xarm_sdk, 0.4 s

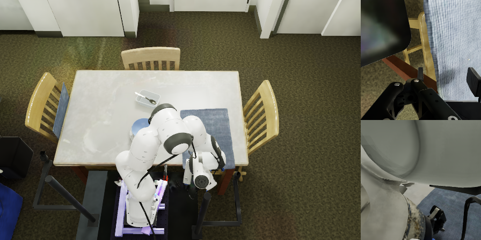R 209 -338 4, 57 -10 -82, 80 -15 58, 60. Camera -462 -212 1563, 54 1 -84, 4 -100 1
arm.set_servo_cartesian([208.5, -338.5, 4.0, 144.7, -0.3, 80.0])
arm.set_gripper_position(579)

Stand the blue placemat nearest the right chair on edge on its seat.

arm.set_servo_cartesian([207.2, -337.9, 3.6, 144.9, -0.4, 79.9])
arm.set_gripper_position(541)
